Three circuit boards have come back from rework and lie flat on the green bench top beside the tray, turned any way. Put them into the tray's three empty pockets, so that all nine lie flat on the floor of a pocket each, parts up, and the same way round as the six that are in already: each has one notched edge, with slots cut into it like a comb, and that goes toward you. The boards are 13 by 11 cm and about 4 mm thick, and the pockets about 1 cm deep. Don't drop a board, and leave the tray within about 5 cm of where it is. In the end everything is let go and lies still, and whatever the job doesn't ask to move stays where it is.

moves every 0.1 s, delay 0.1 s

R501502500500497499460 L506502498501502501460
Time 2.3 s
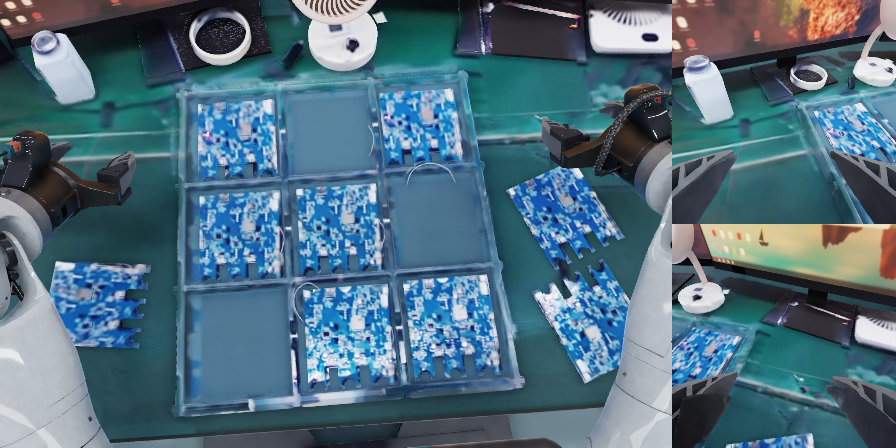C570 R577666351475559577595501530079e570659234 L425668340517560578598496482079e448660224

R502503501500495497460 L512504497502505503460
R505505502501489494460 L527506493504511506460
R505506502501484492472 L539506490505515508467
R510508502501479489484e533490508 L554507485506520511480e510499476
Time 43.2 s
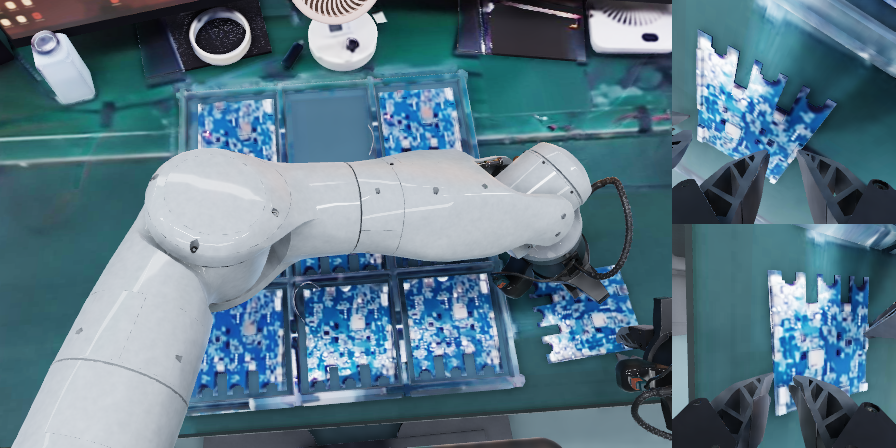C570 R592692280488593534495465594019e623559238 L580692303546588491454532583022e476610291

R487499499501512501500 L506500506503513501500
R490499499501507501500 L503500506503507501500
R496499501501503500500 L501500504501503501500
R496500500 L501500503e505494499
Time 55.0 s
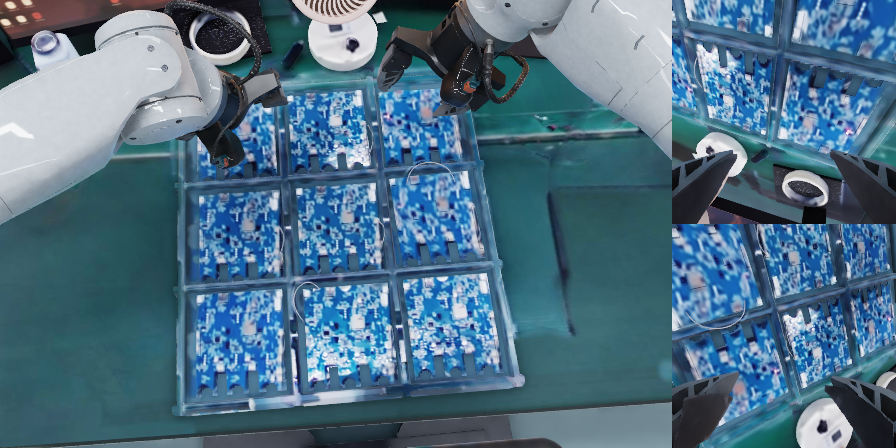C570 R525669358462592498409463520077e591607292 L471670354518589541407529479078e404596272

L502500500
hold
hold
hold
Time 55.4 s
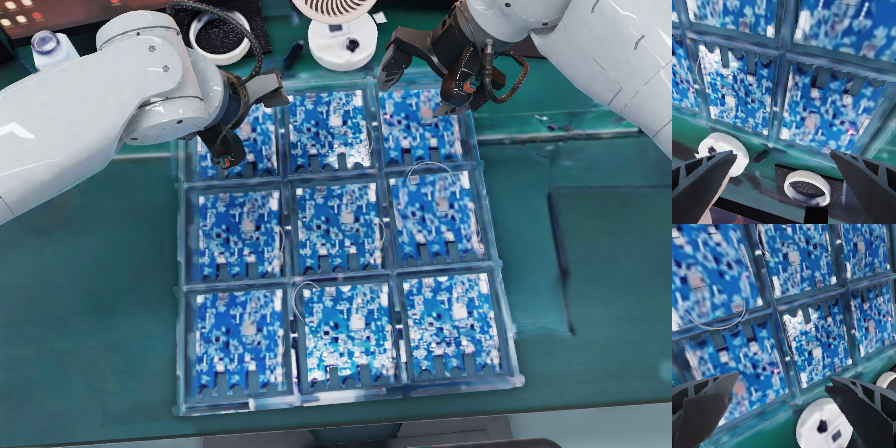C570 R525669358462592498409463520077e591607292 L472669354519589541407529479078e404596272

hold
hold
hold
hold
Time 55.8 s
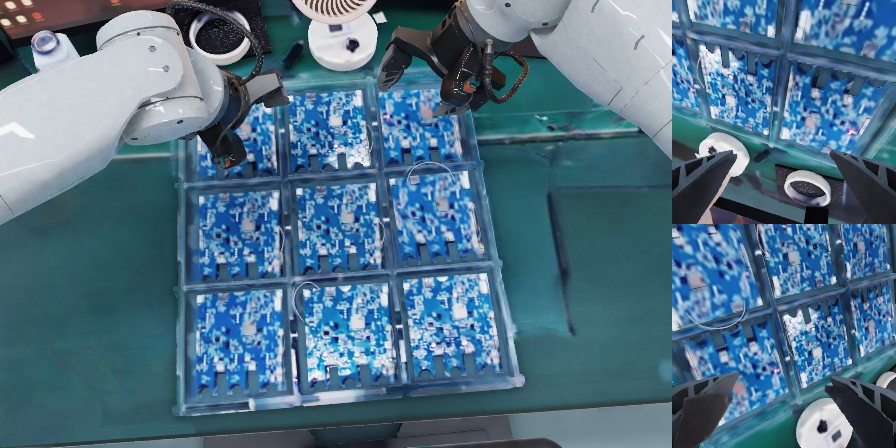C570 R525669358462592498409463520077e591607292 L472669354519589541407529479078e404596272

hold
hold
hold
hold
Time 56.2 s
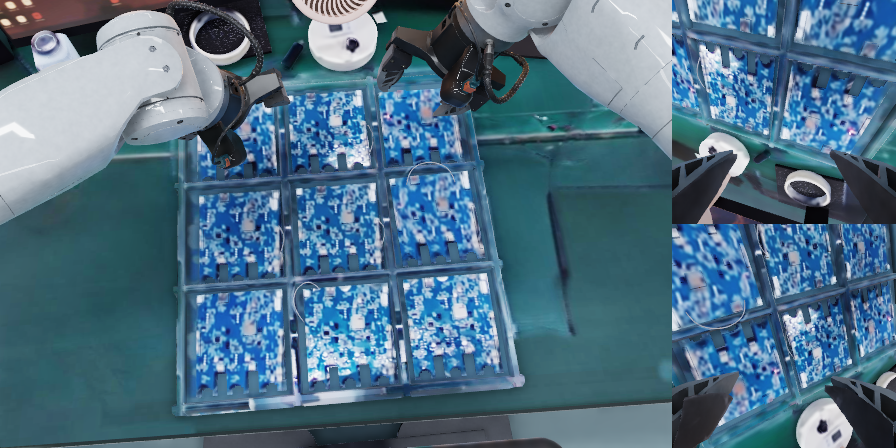C570 R525669358462592498409463520077e591607292 L472669354519589541407529479078e404596272

hold
hold
hold
hold
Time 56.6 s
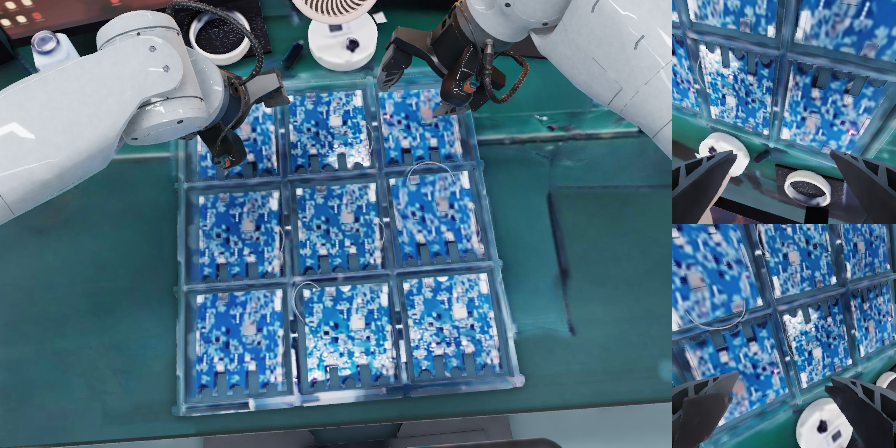C570 R525669358462592498409463520077e591607292 L472669354519589541407529479078e404596272

done
